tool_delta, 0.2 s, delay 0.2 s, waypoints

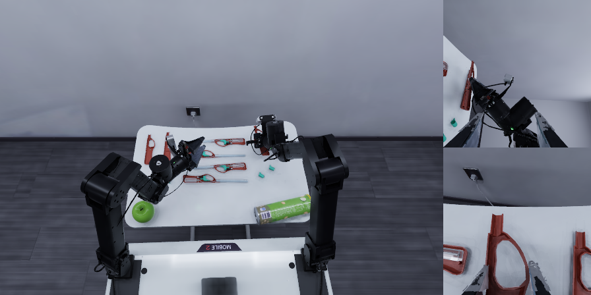R 161 939 593, -20 70 69, 98 8 20, 36. L -75 807 477, 68 3 73, -1 -100 5, 47. Camera 996, -1 87 50, 100 1 0

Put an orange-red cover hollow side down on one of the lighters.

R515461485521501526489 L500499499500500499499
